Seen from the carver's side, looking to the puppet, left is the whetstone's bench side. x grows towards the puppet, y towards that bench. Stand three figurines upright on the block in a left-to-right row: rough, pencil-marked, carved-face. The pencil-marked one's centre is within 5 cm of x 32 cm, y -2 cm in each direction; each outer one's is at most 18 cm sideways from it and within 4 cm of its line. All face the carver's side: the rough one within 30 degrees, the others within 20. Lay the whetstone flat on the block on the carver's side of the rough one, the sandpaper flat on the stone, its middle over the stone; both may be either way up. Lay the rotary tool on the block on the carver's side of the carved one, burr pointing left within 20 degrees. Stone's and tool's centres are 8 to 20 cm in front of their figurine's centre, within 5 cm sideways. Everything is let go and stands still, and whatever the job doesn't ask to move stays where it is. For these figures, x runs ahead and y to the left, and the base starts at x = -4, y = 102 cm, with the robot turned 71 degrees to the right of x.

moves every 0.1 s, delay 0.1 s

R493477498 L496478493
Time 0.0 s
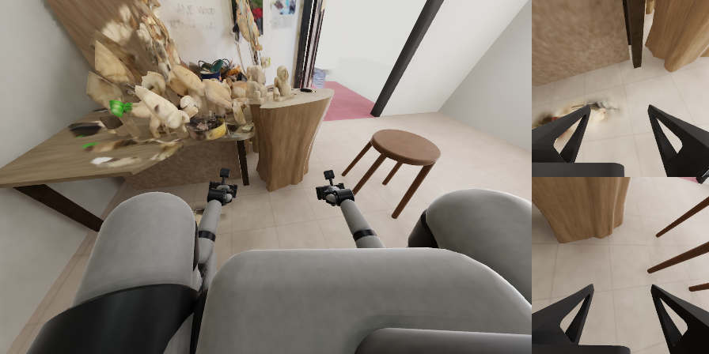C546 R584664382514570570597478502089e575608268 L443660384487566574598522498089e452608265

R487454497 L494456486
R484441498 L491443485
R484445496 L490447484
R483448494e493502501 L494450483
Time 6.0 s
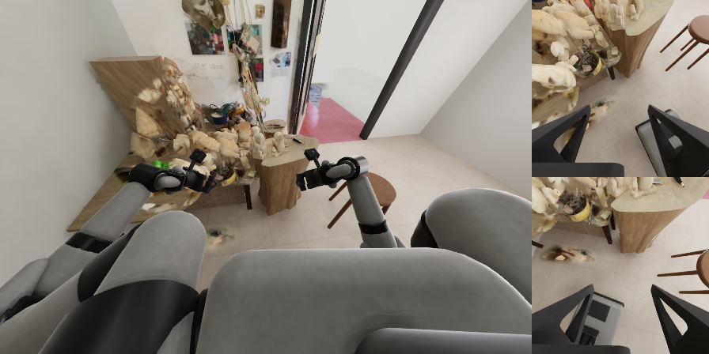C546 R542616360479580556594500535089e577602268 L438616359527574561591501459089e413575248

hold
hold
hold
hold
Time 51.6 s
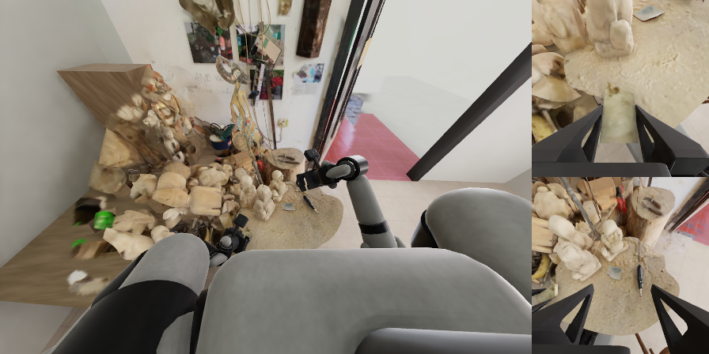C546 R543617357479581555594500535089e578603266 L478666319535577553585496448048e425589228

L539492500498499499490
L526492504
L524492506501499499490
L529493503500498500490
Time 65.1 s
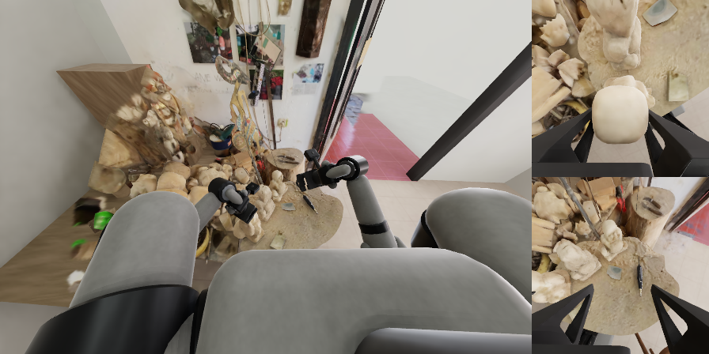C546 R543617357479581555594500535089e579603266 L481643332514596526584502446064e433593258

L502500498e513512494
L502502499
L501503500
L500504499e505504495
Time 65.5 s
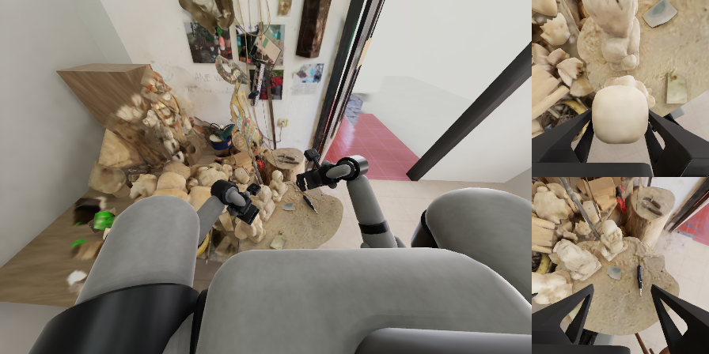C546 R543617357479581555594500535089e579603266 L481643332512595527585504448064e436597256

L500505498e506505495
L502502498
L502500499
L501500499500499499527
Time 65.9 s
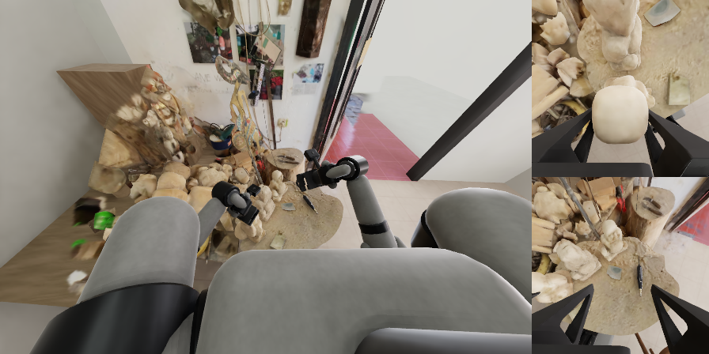C546 R543617357479581555594500535089e579603266 L480645332512596527585504448064e437598255

L501500499500499500527
L501500499500500500523
L500501498499500500505
L499502498
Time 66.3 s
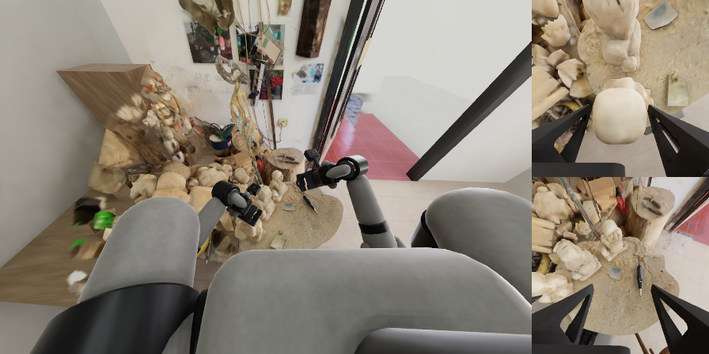C546 R543617357479581555594500535089e579602266 L481644333513595528586504448088e438597255

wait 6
R496514501499502499500 L499486499
R493528502497503499500 L498473499
R492536499495503498500 L496465500
R497518499497502499500 L495475501
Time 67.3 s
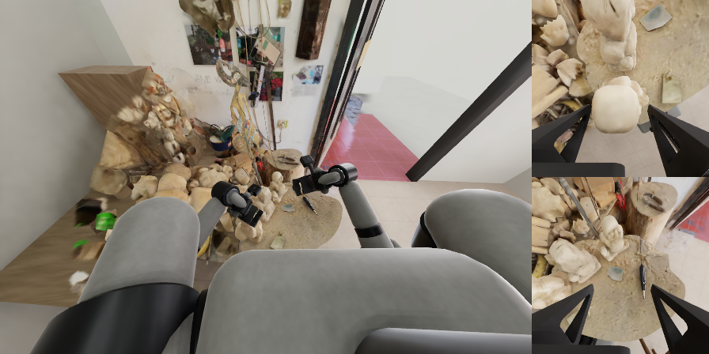C546 R541631360482582553594500533089e578603266 L482642332514595527586502449088e437597255

R495515500497501500500e485497495 L494476497502501500500
R493525502497502499500e479500496 L494475493503502498500
R487536499495503500500 L491474490502502499500
R489522498497501501500 L495485492
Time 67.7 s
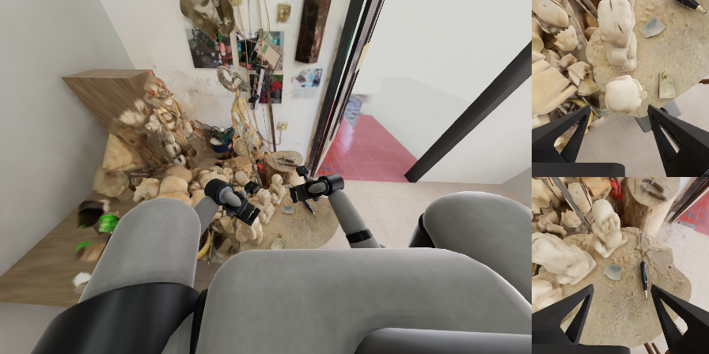C546 R541646359485586549595499530089e576605264 L481637330516594529585502447088e434593253

R493518502499502500500 L493493488504503497500
R491526504499503499500e477495499 L489499479506505494500
R489533501496503499500e472496499 L485501473506507495500
R487518498497501501500 L483500478503505499500e450397514
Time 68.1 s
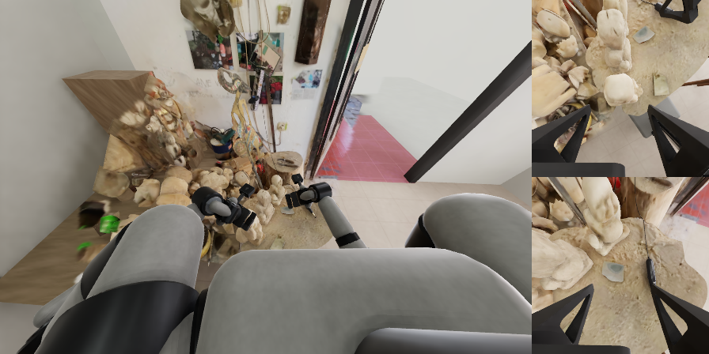C546 R539660360489588547596498527089e570607264 L481638325527590535582498442088e421579250

R489511502499501501500 L478497485504504501500e470412516
R494514503 L481497489505504500500
R495516501498501499500e482502501 L485497492504503499500
R495512501e481502500 L489498493503502499500
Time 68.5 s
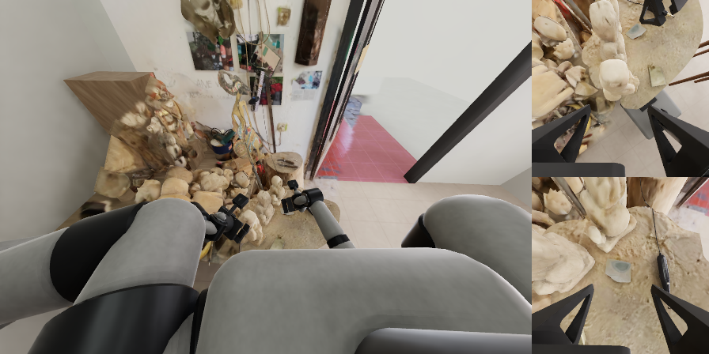C546 R537667362490588546596497526089e564609265 L475639319530587539579500439088e410553254

R491509500499501502500 L493499493502502499500
R496510499498502501500 L494498495502502499500
R499508500 L496498496502502499500
R498506502 L496498496502502499500
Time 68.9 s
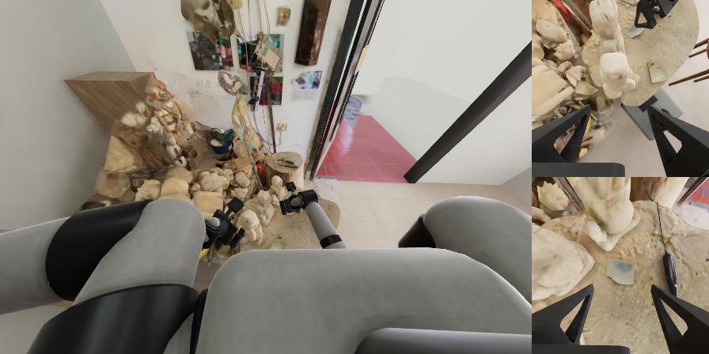C546 R534671361489589544597499525089e560609265 L473640316533585541578500437088e409544254

R498506502 L496498496502502499500
R499507501499501499500e488500500 L495498495502502499500
R499503502e489500500 L498499497
R496500500 L499499499
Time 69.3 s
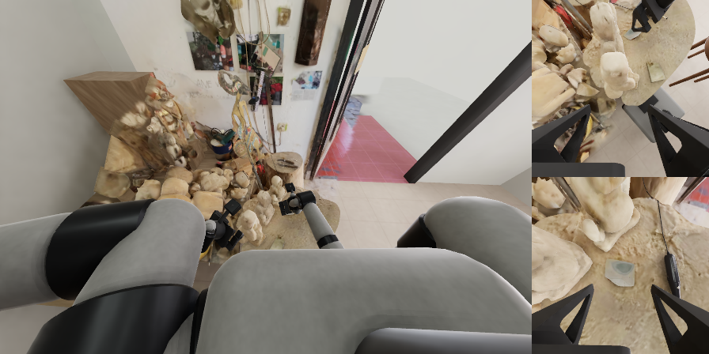C546 R534673362492589545597497524089e558609265 L471639315535584542576501435088e409541255

R498501498
R498501498
R498501498
R498501498
R498501499
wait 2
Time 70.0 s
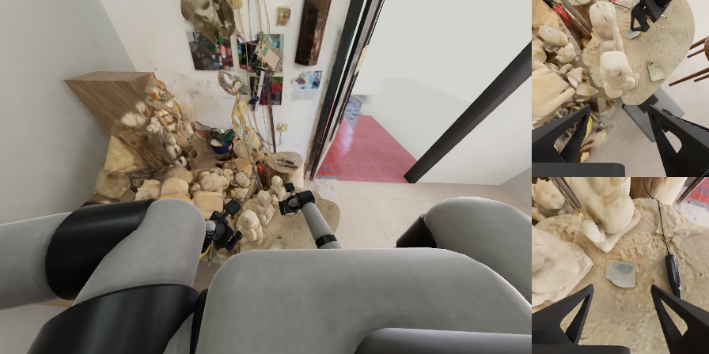C546 R534673362491589544597498524089e557609266 L472639315535584542576501435088e409540255

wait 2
R497510509
R495520516
R495518519
R499510517503500500500
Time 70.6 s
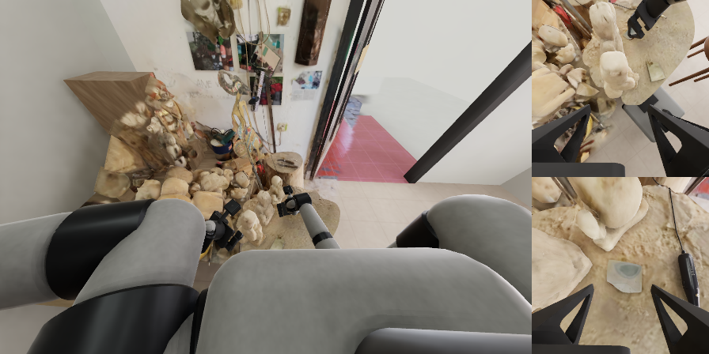C546 R532682364490591541597500524089e555607270 L472639315535584542576501435088e409540255

R500509511
R502511505
R502509504
R501504506
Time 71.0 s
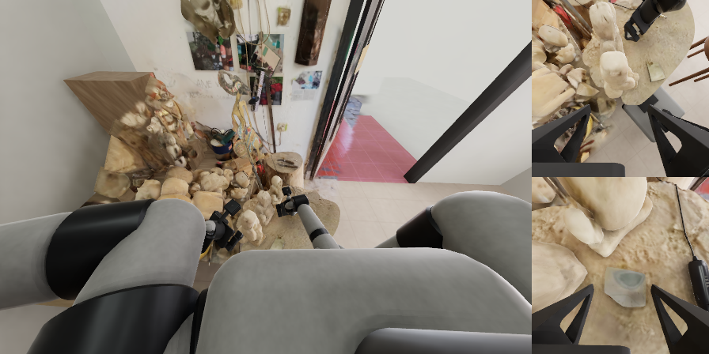C546 R531687366490590542597500524089e553606274 L472639315535584542576501435088e409540255

R502501507
R501501505
R502501503
R502501503
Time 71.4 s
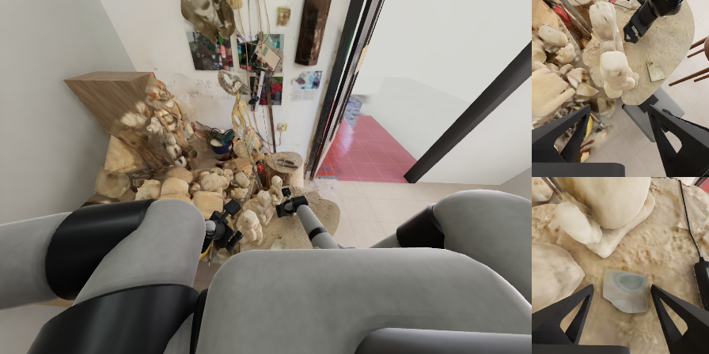C546 R531689366489590543597500524089e553605275 L472639315535584542576501435088e409540255

R503500504
R503501503e495499500
R503501502e495500499
R501500502
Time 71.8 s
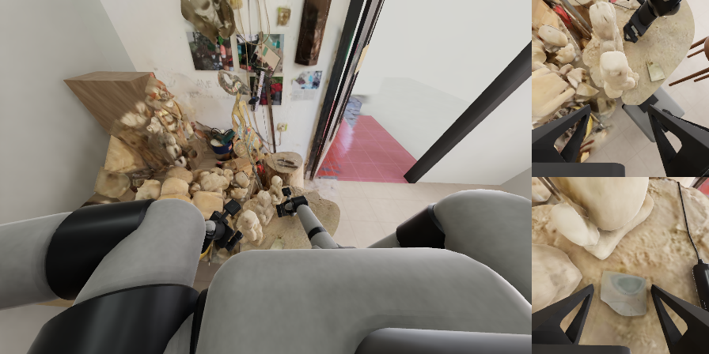C546 R532689368490590543597499523089e552605275 L472639315535584542576501435088e409540255

R500501501
R501501501
hold
R502501500
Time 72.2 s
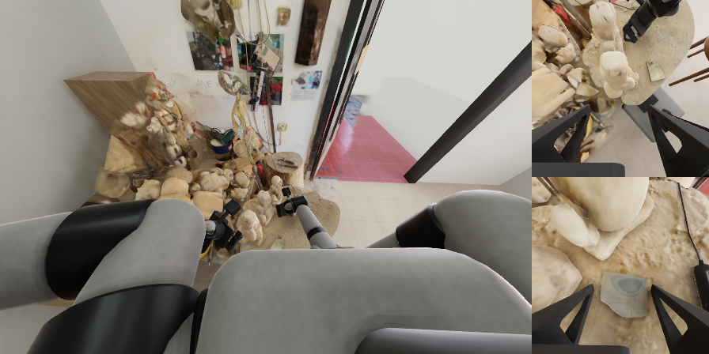C546 R531689368490589544597500524089e551605275 L472639315535584542576501435088e409540255

R502501500
hold
R502501500
hold
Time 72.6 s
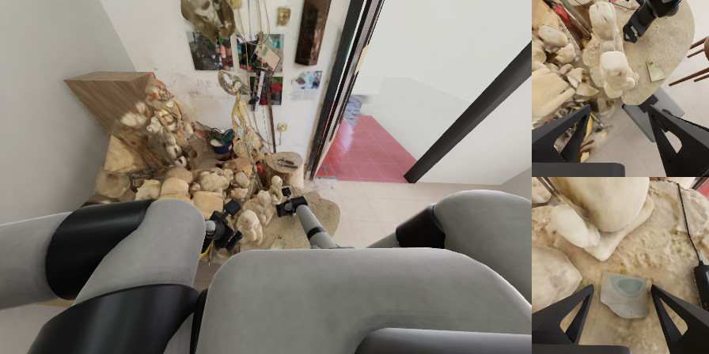C546 R531689368490589544597499524089e551605275 L472639315535584542576501435088e409540255

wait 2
R501501499
R501501499
R500501499500500500494
R500501499500500500494
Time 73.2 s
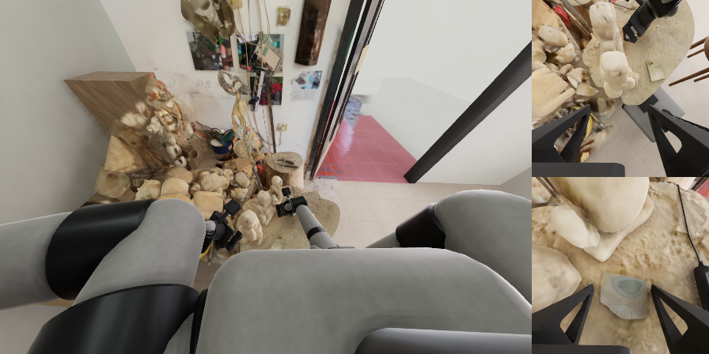C546 R532689368490589545597499524087e551605276 L472639315535584542576501435088e409540255

R499501499500500500488
R499501499499500500488
R500501498499500500488
R500500498500500500488
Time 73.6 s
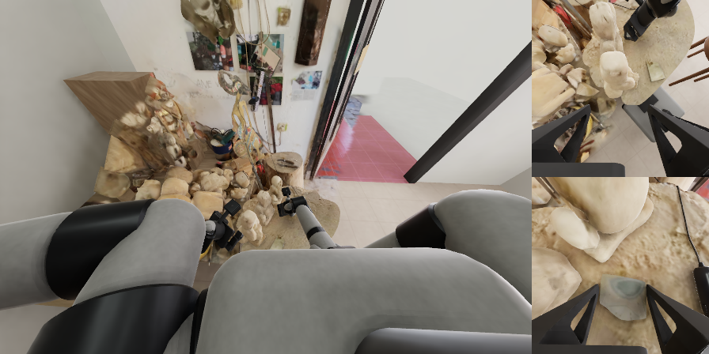C546 R531689368490589545597499524070e551605276 L472639315535584542576501435088e409540255

R500500498500500500489
R500500499500500500492
R500500499500500500494
R500500499500500500494
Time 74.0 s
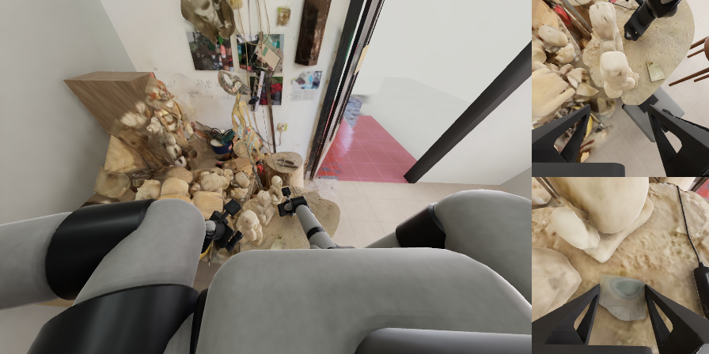C546 R531689368490589545597499524068e551605275 L472639315535584542576501435088e409540255

R500491500500500500504
R500483501
R499477505
R496472510
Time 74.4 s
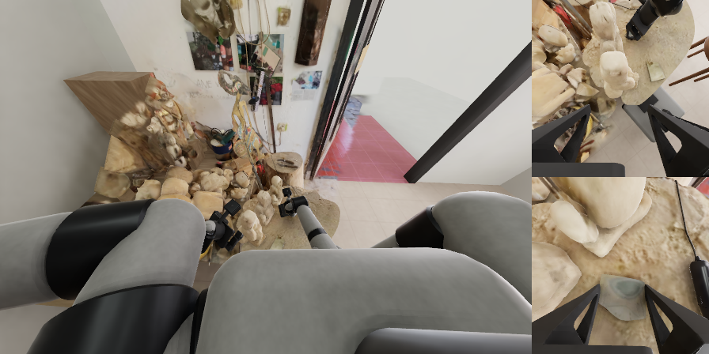C546 R532686366491590543597499523068e552606274 L472639315535584542576501435088e409540255

R497480509
R499489507
R500495503
R499495504
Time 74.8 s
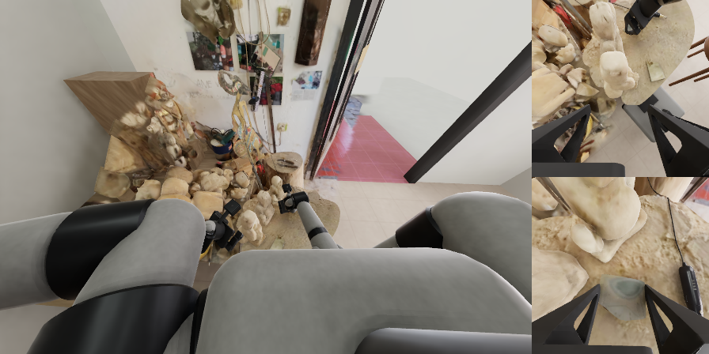C546 R532682368490589544597499523068e552606273 L472639315535584542576501435088e409540255

R499495504
R499494505
R499495504
R499496503
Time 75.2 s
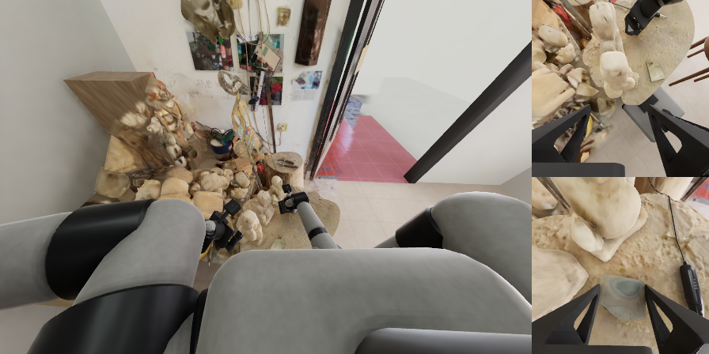C546 R531682368490589544597499523068e552606273 L472639315535584542576501435088e409540255

R499497502
R499497502
R499497502
R500498502
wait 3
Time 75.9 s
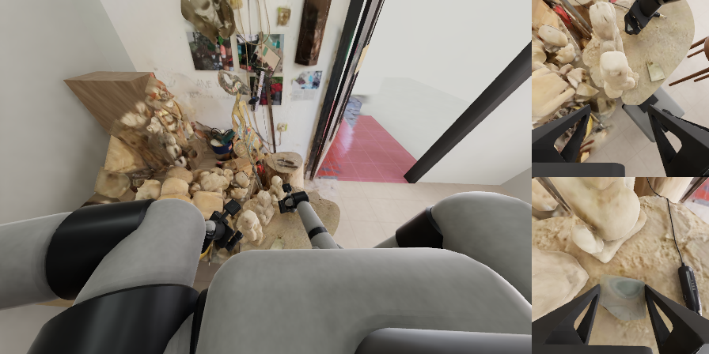C546 R532682368490589544597499523068e554606272 L472639315535584542576501435089e409540255

hold
R495494488499492501500
R491489477499484502500
R492490469499482502500
R497498461497484500500
R497500470497489500500
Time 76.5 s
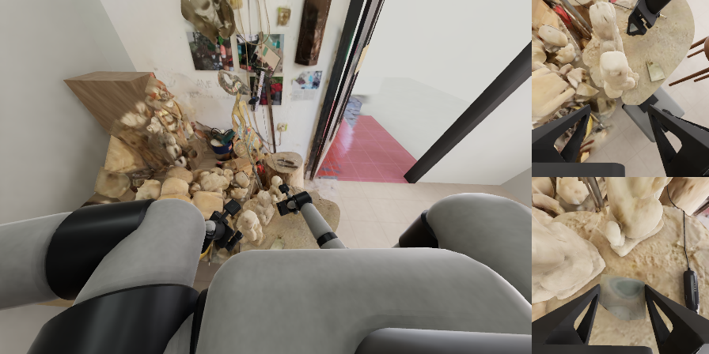C546 R527676359478589540589502545068e562608266 L472639315535584542576501435089e409540255

R495498473498492501500
R492495469499493501500
R487496462499492501500
R493502471498495501500
